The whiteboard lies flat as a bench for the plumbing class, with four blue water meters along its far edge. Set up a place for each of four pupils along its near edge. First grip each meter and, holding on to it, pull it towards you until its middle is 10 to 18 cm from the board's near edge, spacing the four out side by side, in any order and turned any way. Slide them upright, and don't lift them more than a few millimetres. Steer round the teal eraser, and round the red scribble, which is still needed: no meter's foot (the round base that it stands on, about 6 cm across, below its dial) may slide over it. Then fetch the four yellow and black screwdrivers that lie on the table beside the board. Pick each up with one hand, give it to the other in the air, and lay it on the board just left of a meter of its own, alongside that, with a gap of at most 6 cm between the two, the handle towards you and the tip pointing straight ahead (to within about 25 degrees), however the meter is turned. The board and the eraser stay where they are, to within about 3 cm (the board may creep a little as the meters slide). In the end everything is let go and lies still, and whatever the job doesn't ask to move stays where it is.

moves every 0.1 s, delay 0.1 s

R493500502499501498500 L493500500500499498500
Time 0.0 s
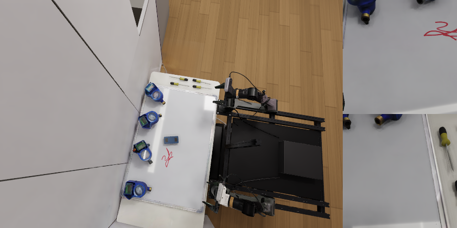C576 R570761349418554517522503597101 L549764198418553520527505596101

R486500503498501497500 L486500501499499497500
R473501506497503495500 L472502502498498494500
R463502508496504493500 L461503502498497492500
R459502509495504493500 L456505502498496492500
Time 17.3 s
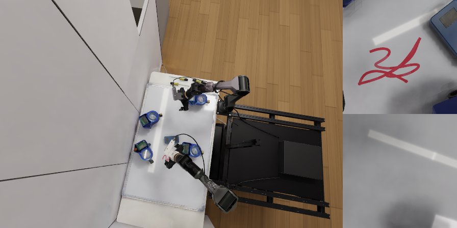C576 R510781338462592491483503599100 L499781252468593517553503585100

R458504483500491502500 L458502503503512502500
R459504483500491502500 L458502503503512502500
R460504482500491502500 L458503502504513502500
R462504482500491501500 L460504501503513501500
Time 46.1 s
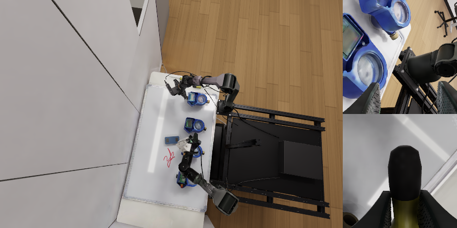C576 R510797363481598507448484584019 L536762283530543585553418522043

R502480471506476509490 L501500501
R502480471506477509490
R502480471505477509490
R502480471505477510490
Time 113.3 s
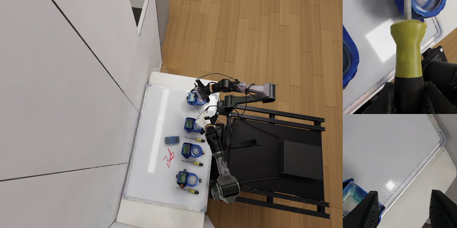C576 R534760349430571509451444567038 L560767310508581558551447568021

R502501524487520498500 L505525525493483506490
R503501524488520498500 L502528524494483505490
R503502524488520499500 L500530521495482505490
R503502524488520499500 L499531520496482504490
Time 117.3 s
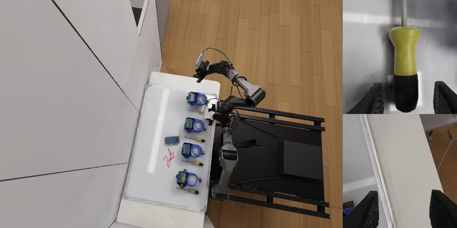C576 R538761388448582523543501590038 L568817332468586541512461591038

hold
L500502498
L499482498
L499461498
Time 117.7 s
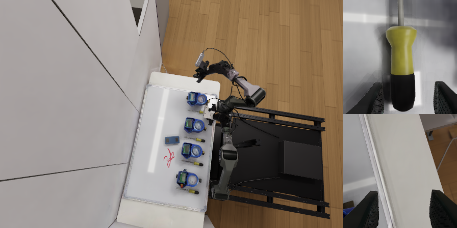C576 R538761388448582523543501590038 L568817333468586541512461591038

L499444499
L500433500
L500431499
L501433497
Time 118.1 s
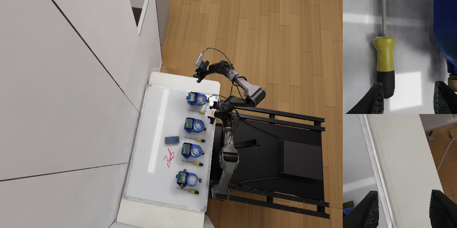C576 R538761388448582523543501590038 L568804333468586539511462592038

L503455497
L504475497
L504491498
L505495499
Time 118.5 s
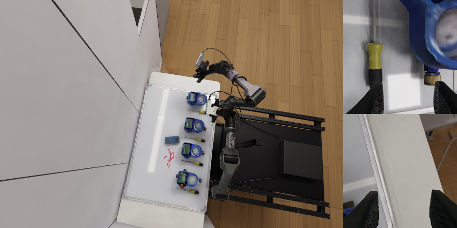C576 R538761388448582523543501590038 L567788332468586539511463592038

L504495500
L504495500
L502495500
L501496500
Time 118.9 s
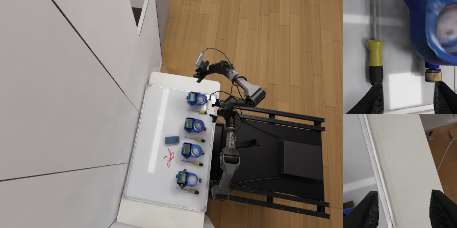C576 R538761388448582523543501590038 L568788332468586539512463592038

L500497500
hold
hold
hold
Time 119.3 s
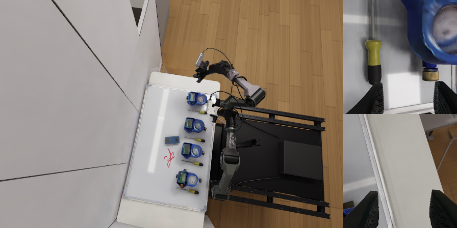C576 R538761388448582523543501590038 L568787332468586539512462592038

hold
hold
hold
hold
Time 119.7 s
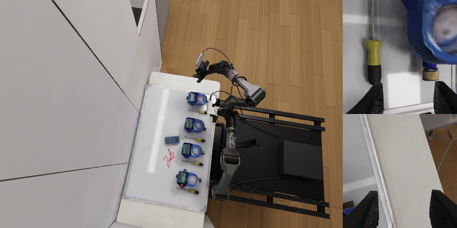C576 R538761388448582523543501590038 L568787332468586540512462592038

hold
hold
hold
hold
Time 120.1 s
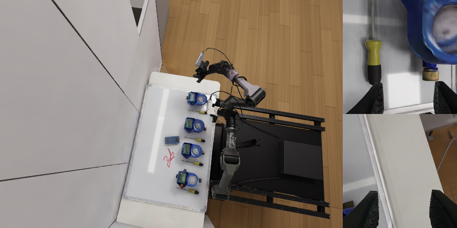C576 R538761388448582523543501590038 L568787332468586540512462592038

hold
hold
hold
hold
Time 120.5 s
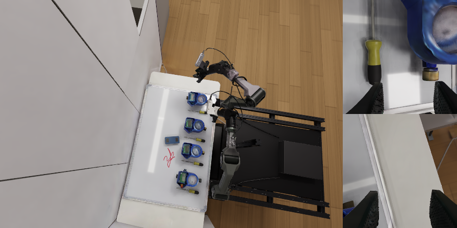C576 R538761388448582523543501590038 L568787332468586540512462592038

done
